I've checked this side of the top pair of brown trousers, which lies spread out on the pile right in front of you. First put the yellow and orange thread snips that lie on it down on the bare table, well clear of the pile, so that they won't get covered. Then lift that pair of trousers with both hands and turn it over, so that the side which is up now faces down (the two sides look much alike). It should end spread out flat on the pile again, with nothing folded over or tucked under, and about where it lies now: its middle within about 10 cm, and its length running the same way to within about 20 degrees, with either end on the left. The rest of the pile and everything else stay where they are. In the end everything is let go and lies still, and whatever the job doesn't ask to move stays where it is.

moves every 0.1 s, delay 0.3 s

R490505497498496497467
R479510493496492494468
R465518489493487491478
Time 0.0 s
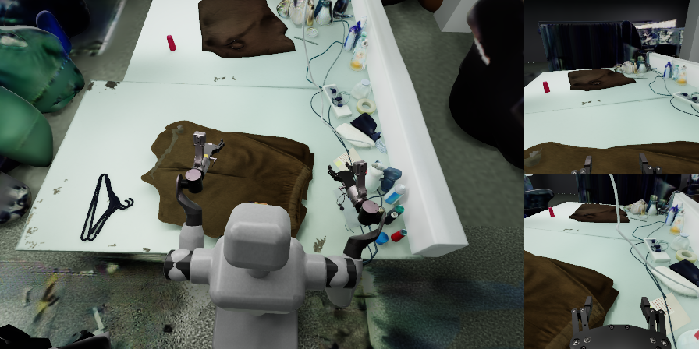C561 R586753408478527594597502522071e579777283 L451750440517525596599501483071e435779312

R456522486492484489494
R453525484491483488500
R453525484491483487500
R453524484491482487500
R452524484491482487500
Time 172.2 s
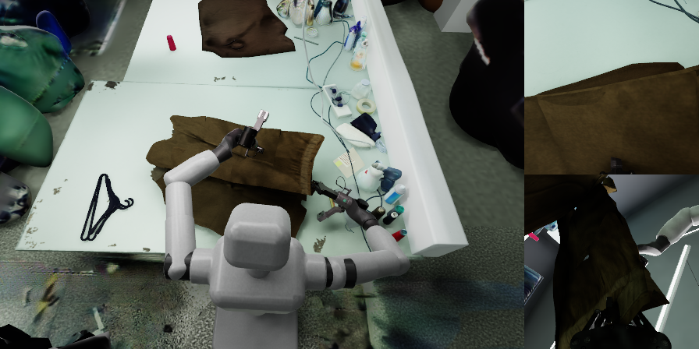C561 R557774399411477539483438423015e618745307 L498781447515590541592502462000e428713364

L458470462520520506500
R500496501494502500490 L450487454520522508540e424507447
R499492501489504501490 L448493451519522508540e429510435
R498486500482506502490 L447498449518522508540
R497483500477507502490 L446497449518521508540
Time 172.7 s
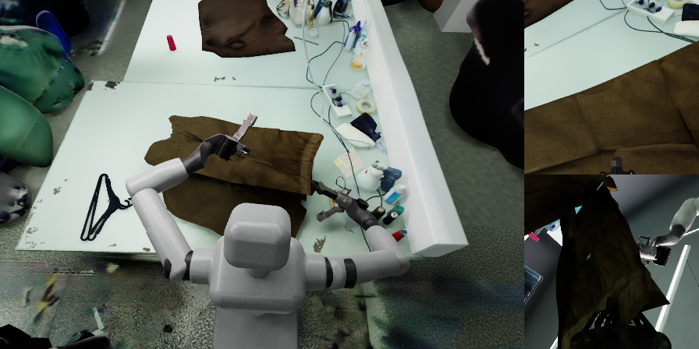C561 R557774400411478540482437425015e619744306 L483762435522578559584516447004e402708352

R496481498476507502490 L446503448518520508530
R496482497476507502490 L447505449519520508518
R495483496476507501490 L452516451520517511505
R494482495476507501490 L455524454522512514500
R493484495475505502490 L461532454522511514500
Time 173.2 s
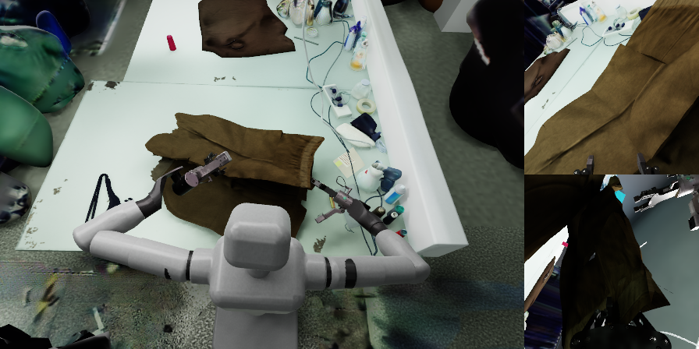C561 R555766401418491556479414454014e626730298 L456759412538557573553551432067e375709312

R494486494474504502490 L462535455522511513500
R494484495475504503490 L460539455522511514500e505479483
R493483495476503503490 L460539456522511514500e501484501
R492483494476503503490 L465537460518510513500
R491482494476503503490 L470532466516509511500
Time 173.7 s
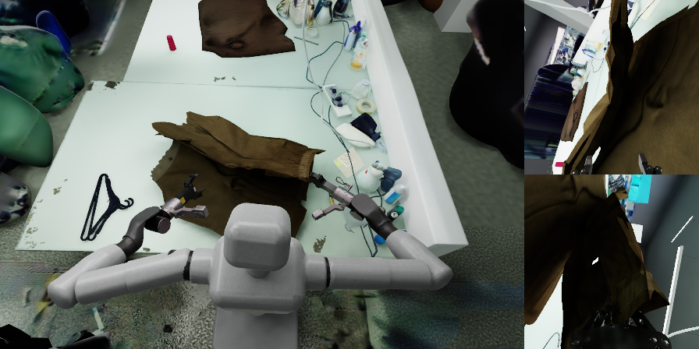C561 R552756400425514565482402500016e630714291 L435769392546530583519588457070e375705279

R491482493476503502490 L478523476512507508500
R491482493476504503490 L484519482508504506500
R491483492476504503482 L491511490505503504500
R490484492477504504481 L495508493503502502500
R489484492477506505480 L498503497
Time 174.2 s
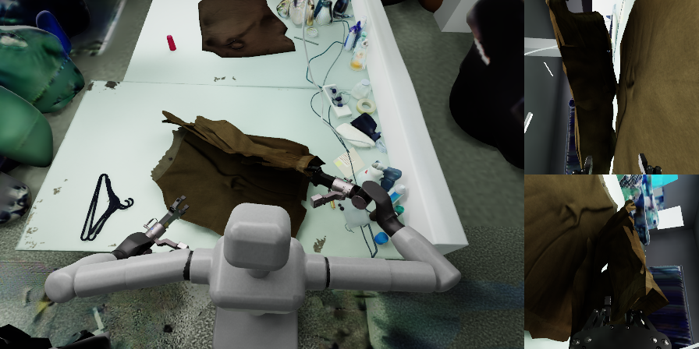C561 R548747397428536559492411545019e630707289 L420782376555513583496599487070e374703282

R490484493477507505490 L500503498
R489485493478507505490
R489486493477507506490
R488487491476507507490e493528528
R488486490476507507479e491525530
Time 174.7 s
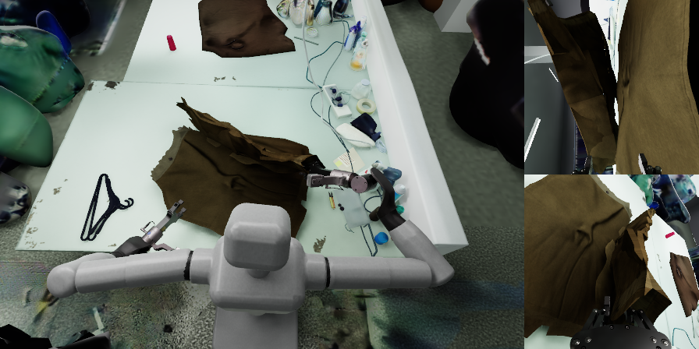C561 R544739394430553548506438578021e630713294 L418784373556511582493599492070e373704285

R487487489476507507478
R486488489476507507477
R487489489479506506476
R489490491482505506475
R492491494486503505475
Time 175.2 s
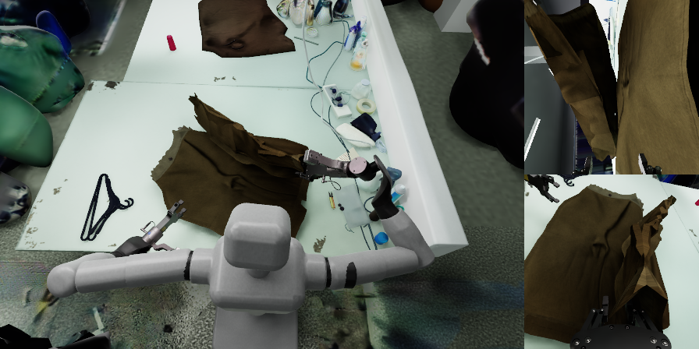C561 R539733390430563534525477594025e626723308 L418784373556511582493599491070e373705285

R494494495489502503476e499491508
R495496496493501502476e502488503
R498498497496501501476
R499500497
R499501497
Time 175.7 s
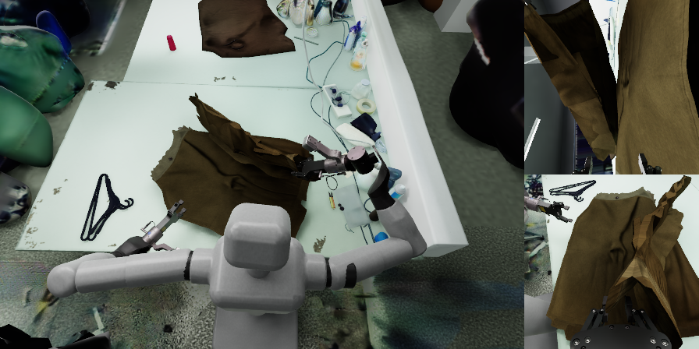C561 R535729387428566523533504594024e624723316 L418784373556511582493599491070e373705285

R499500498
R499500498
R499501497
R499501497
R499501498
hold
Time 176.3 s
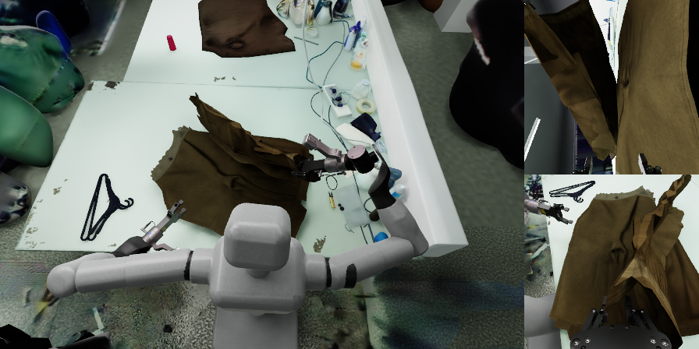C561 R535729387428566522534505594024e624721316 L418784373556511582493599491070e373705285

hold
hold
R499499500498502501490 L508496502501501499500
R499498500496505503490 L516493504502502498500
R499495502494509505490 L527487506504504496500
R499495502493512505490e503496493 L534484508506505496500
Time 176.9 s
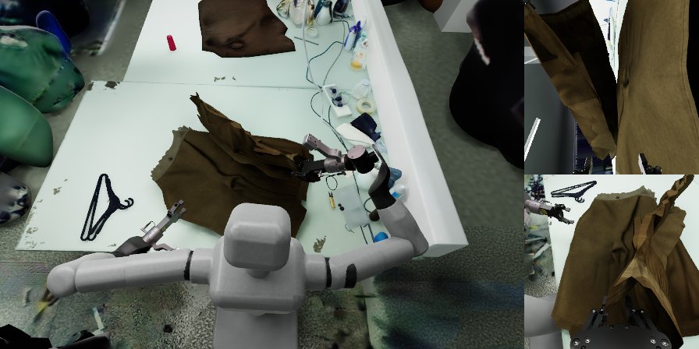C561 R535729386428565522534507594024e624721316 L419784373556511582493599492070e373705286

R499495502493513505490e507485488 L537482509506505495500
R502496503493513504490 L537482508506505495500
R503495504493513504490 L536482508506505495500
R502495504493513504490 L537482508506505495500
R502495504493513504490 L537482508506505495500
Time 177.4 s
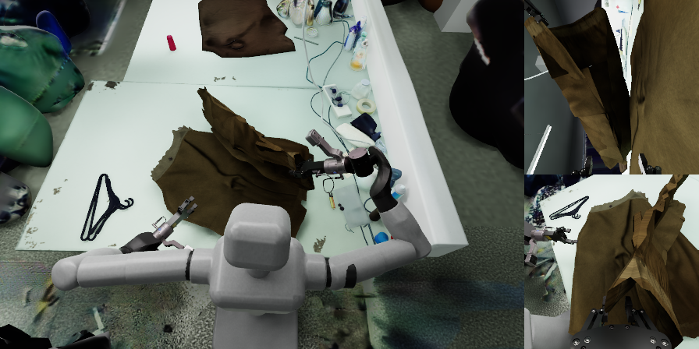C561 R533726386425561526548523585024e625720313 L433778376562502578498600499070e373707291

R502495505493513505490e505485488 L537482507506506494500
R502494505494514505490e505483487 L537482507506506494500
R504494505494514504490 L537482508506505495500
R503494504495512503490 L533483507506504496500
R503495505496511502490 L528485506505504496500
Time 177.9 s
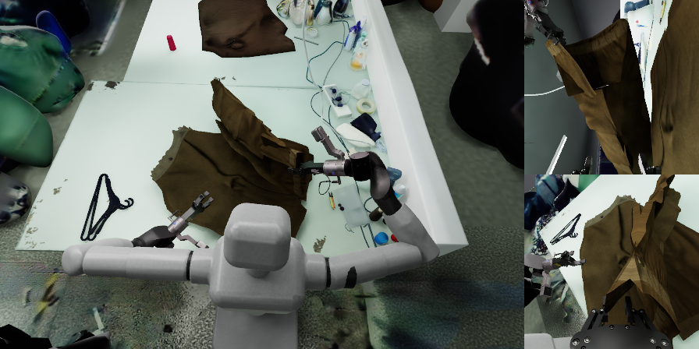C561 R532723386425557533562543565023e627715309 L453770380569488571508599509070e373712302

R502496504497508502490 L521488505504503497500
R503497504498506501490 L516490504503502497500e502508506
R503497504499505500490 L510493503502502498500e501507501
R504497504500504500490 L506497501
R504496504 L502499501
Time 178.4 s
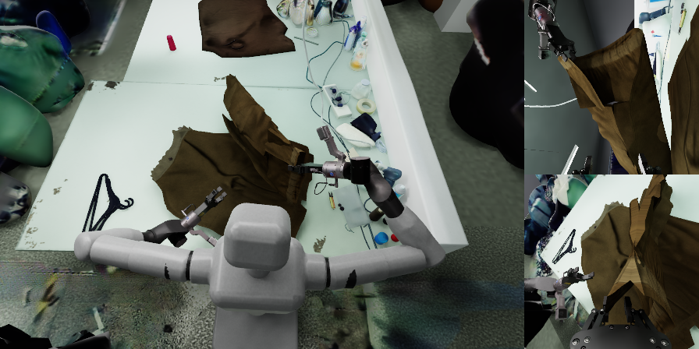C561 R531722387427556538568553551022e628711305 L465764383572478566515598516070e374716310

R503497504
R503497504
R503497504
R503498503e500503501
R502498502e500504501
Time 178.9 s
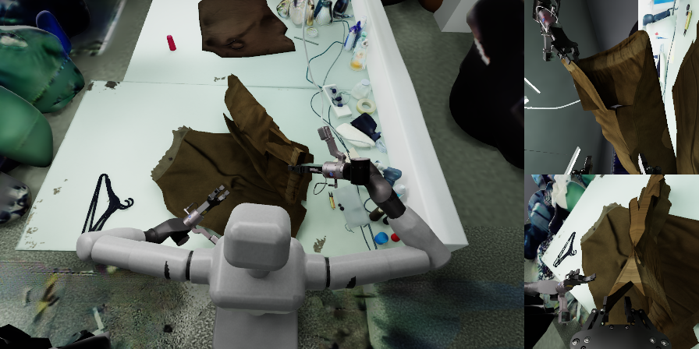C561 R531722387427556539568554549022e629708304 L467763383572478565516598516070e375718311

hold
hold
hold
Re500504502
Re500505502
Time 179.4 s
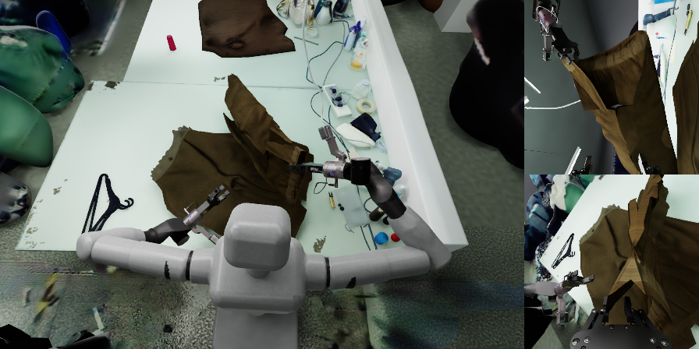C561 R532721387428556541569553549022e629707303 L467763383572478565516597516070e375718311

Re500506502
Re500506502
Re500506502
L509495503501499496480
L519491505501499492480
